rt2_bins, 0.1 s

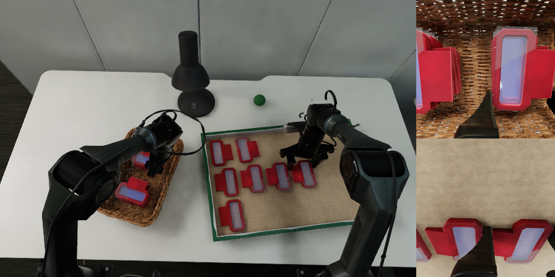R 352 -309 43, -26 -2 -96, 11 -99 -1, 73. L 350 154 62, 4 24 -97, 95 -30 -3, 70. Camera 0 0 889, 46 0 -89, 2 -100 1

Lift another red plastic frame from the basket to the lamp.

0 128 128 133 128 126 128 41 129 128 140 129 127 120 105
